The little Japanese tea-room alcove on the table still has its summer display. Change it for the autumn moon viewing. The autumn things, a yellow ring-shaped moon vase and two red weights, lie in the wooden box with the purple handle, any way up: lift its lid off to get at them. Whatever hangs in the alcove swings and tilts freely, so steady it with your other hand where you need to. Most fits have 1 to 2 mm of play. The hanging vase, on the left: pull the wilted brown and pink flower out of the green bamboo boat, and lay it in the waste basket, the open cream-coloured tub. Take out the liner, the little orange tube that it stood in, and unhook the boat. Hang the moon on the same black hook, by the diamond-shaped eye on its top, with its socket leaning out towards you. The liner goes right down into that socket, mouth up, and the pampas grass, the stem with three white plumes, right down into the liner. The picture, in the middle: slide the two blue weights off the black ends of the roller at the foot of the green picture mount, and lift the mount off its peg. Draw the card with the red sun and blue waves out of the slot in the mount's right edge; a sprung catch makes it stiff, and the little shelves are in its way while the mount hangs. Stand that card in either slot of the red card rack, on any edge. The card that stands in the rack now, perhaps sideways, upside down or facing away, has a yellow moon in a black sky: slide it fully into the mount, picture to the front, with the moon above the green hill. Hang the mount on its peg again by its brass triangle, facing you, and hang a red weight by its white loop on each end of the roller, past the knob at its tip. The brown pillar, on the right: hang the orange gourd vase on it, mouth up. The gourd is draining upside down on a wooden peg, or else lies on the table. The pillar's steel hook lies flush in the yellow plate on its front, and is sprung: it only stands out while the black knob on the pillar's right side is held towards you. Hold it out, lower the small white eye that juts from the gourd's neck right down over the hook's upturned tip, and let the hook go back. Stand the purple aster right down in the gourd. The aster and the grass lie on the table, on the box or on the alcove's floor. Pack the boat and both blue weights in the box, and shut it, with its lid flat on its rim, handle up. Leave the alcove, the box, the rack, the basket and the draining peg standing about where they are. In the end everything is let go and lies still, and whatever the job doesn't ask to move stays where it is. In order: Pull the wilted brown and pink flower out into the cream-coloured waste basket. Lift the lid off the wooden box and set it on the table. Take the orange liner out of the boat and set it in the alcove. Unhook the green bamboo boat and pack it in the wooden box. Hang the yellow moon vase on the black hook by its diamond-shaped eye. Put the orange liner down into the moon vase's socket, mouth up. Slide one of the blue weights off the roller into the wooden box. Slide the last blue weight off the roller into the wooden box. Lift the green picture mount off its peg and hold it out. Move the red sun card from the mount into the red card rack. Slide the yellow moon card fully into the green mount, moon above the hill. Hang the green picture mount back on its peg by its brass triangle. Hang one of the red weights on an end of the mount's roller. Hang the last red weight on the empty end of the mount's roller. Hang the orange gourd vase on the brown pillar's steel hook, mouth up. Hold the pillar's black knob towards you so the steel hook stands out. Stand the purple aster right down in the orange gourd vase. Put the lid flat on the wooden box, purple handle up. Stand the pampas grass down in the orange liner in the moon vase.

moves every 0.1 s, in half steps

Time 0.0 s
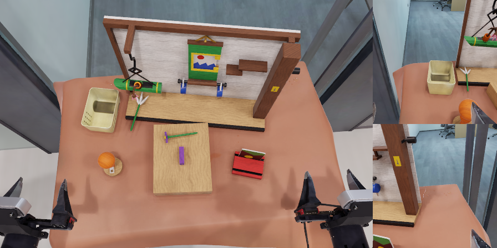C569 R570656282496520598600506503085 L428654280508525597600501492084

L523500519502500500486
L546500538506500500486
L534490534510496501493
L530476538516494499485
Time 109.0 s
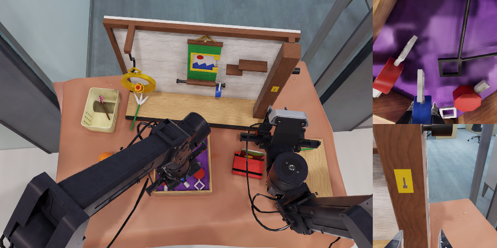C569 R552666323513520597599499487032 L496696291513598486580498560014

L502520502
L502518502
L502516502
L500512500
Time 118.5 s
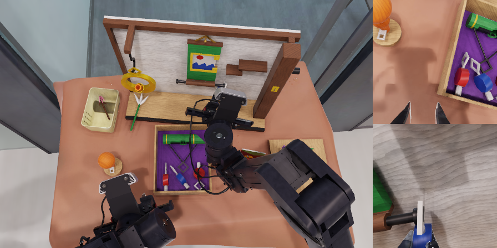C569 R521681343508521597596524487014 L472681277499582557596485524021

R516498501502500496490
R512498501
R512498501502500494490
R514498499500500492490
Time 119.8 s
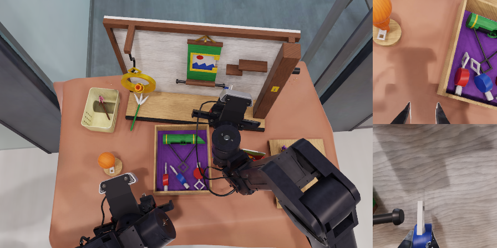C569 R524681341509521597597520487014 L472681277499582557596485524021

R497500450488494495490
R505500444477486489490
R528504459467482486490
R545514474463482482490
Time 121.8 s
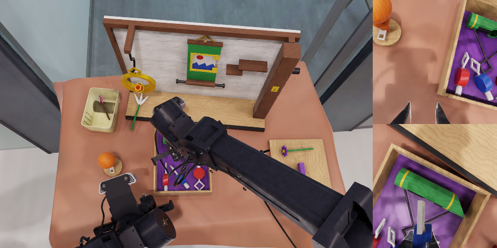C569 R496678308494596528588491547014 L472681277499582557596485524021

R477514475473488485490
R485518479475488485490
R479518487475488485490
R477520487475488485490
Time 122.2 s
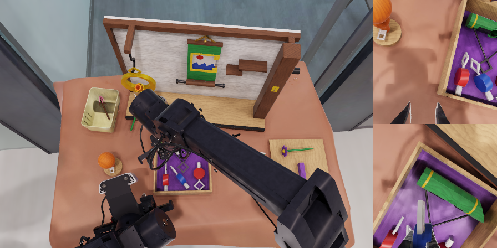C569 R489680308499599514583493555014 L472681277499582557596485524021

R493518482481492487490
R503520484485492489490
R503522490484492491490
R503524490484494491490
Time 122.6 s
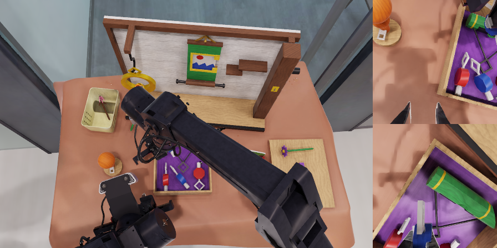C569 R487682307502600508580494559014 L472681277499582557596485524021

R507522488484494491490
R505520488486494491490
R504520490486494491490
R504522490487494489490
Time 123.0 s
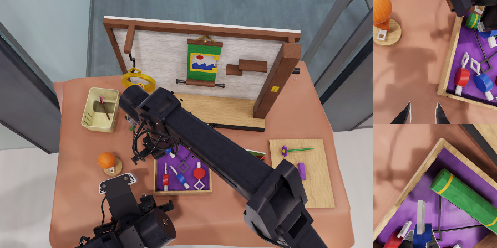C569 R486685307504600502578496562014 L472681277499582557596485524021

R509516488488496491490
R511508489492498494490
R508504490494500496490
R508504492
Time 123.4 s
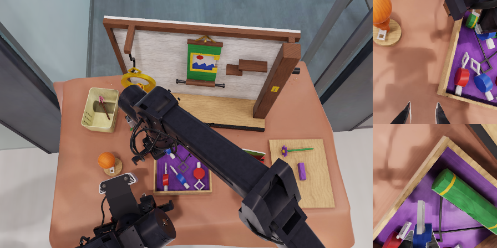C569 R486687307506600499577496564014 L472681277499582557596485524021

R508504492
R508506492
R506504492
R504502496
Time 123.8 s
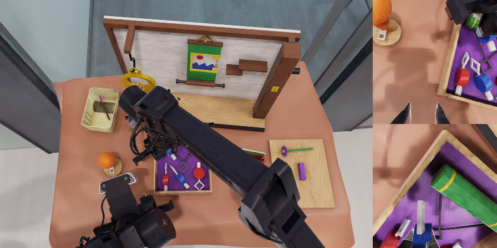C569 R486687306508600497577496564014 L472681277499582557596485524021

R502502498
hold
hold
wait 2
R500514500
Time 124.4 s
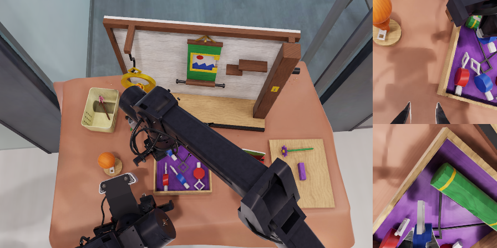C569 R487688306508600496577496564014 L472681277499582557596485524021

R500526500
R498524500
R496520502
R496520502
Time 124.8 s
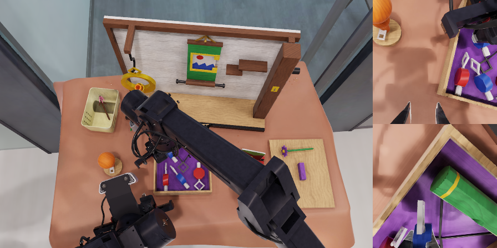C569 R487692306508600496577496564014 L472681277499582557596485524021

R498518502
R498516502
R498518502
R498516502
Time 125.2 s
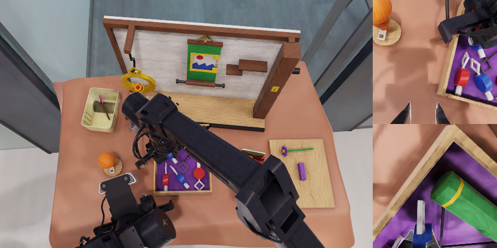C569 R487695306508600496577496564014 L472681277499582557596485524021

R498514500
R500510500502500502490
R498508500
R498500504
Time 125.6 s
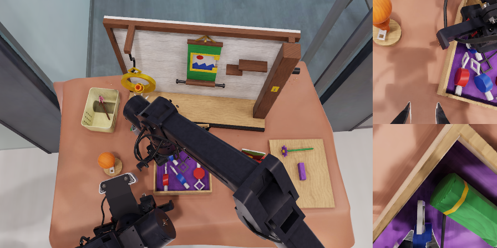C569 R487697305508600496577496564014 L472681277499582557596485524021

R496498504
R496498504
R496498504
R496498504
R496498504
R496498504
hold
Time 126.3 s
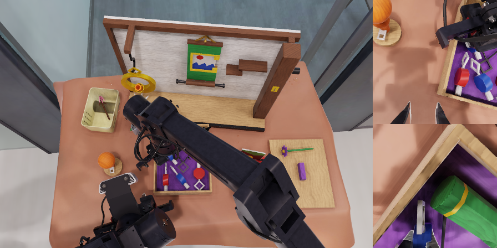C569 R487697306508600497577496564014 L472681277499582557596485524021

hold
hold
hold
R502500498500500500514
R502500498500500500507
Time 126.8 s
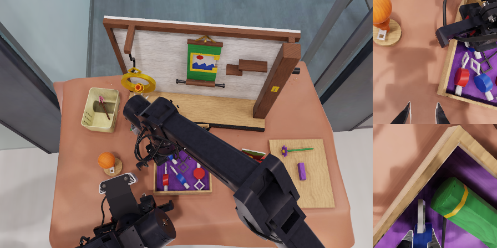C569 R487697306507600497577496564019 L472681277499582557596485524021

hold
hold
hold
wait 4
R500480500
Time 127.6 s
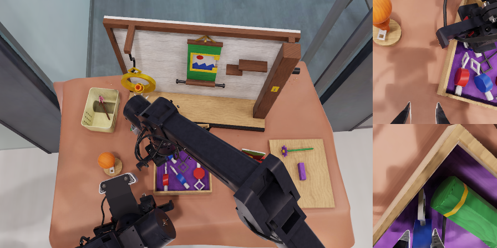C569 R487696306507600497577496564021 L472681277499582557596485524021

R500460498
R500448500
R500446498
R514442497502496504500
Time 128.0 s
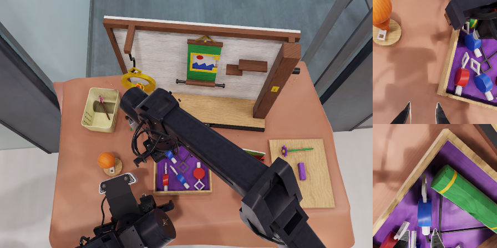C569 R487687306507600497577496564021 L472681277499582557596485524021

R530436494504492506500
R520456499504494506500
R528468503506494508500
R546474498506492508500
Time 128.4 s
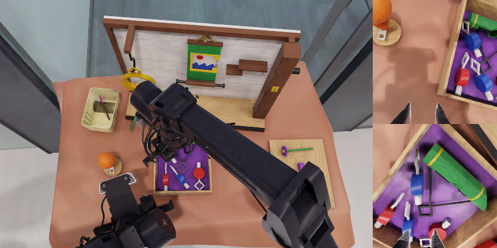C569 R492679304504600499575497566021 L472681277499582557596485524021

R548462500507492510500
R548460506509492512500
R554468501509490510500
R552472499507490510500
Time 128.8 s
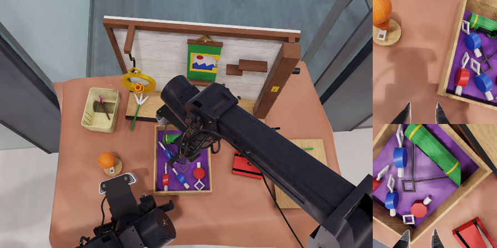C569 R506670303498600504572499570021 L472681277499582557596485524021

R550466501509490510500
R552464501507488510500
R548464498507488510500
R544460496507490510500 L513494523506504502515
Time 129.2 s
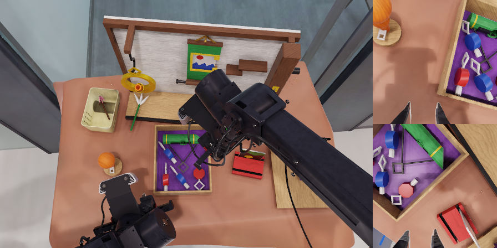C569 R516663302492599508568499573021 L472681277499582557596485524021

R546456496507490510500 L526488545514506507515
R540456496507490510500 L531482556520508507509
R536456492506490508500 L531480560522508507517
R535456490504490508500 L535478564524508507516
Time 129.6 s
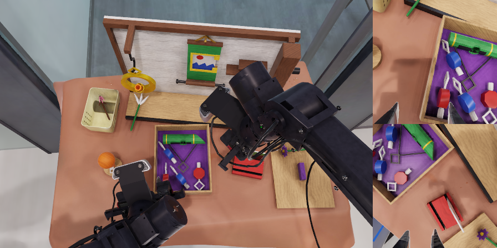C569 R525654301486598513565499576021 L478679286498577564597487518043

R533452490503488510500 L539476568524510507508
R520470493502492506500 L526482547518506505500
R512474495502492504500 L524482547518506505516
R510468495502492506500 L529480556520508507516
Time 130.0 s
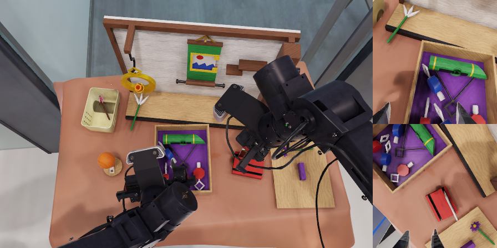C569 R530646299481597515561500579021 L485676297499568574599489511061

R516458495504492508500 L539474568524510507508
R508472498504496506500 L526480547518506505500
R500492500 L526480545518506505516
R496502502 L531478556520508507516
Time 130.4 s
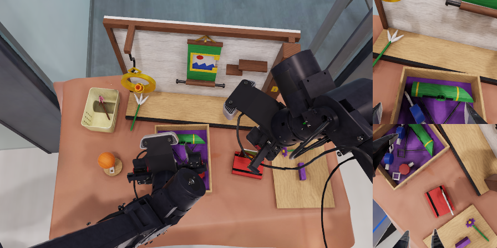C569 R533641298478596517560500580021 L490674305500560580599492506073

R494502502 L539474568524510505508
R494502502 L526480545518506503500
R496502504 L526478545518506505500
R496502504 L533476558522508507500
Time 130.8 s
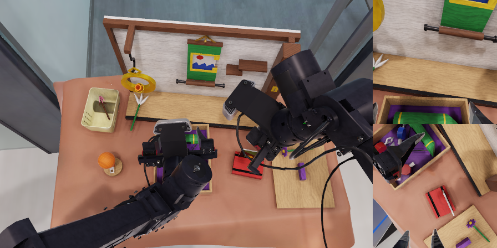C569 R533641298478596516559500580021 L497671316502549587600496500080

R496502504 L539474568524510505500
L524480545518506503500
L526480545518508503500
L531480554520510505500
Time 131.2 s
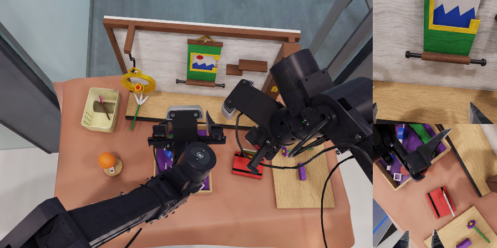C569 R532641298477596516559501581021 L502668326504539592600500495080

L531480558520510505500
L526480547516510503500
L522482539514510503500
L518486533512508501500
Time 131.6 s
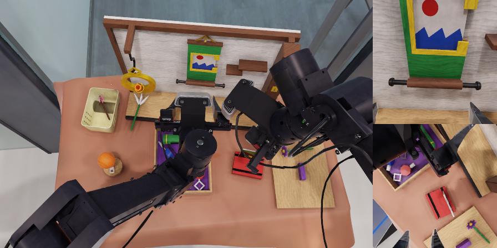C569 R532641299477596516559501581021 L505667334506531595600504492080

L515490527510508501500
L513492521508506500500
L511490519508506500500
L511490519508506498500
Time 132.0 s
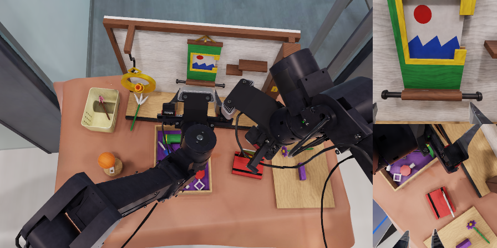C569 R532641299477596516559500581021 L507667338507527596599506491080

L509490518508506498500
L509490516506506498500
L509490514506506498500
L510492508504506498500
